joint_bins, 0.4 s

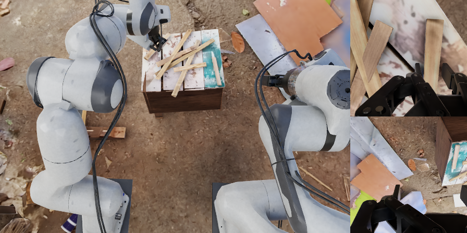R joints 6 -66 -15 -160 -16 124 1, 345 -320 639, 48 -1 -88, 1 100 0, 88. L joints -7 31 -6 -101 -6 130 27, 632 93 343, -6 -11 -99, 60 79 -13, 36. Camera -37 -22 1402, 32 2 -95, 4 -100 -1

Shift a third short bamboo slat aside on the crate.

128 128 128 128 128 128 128 254 128 106 120 126 132 109 143 104
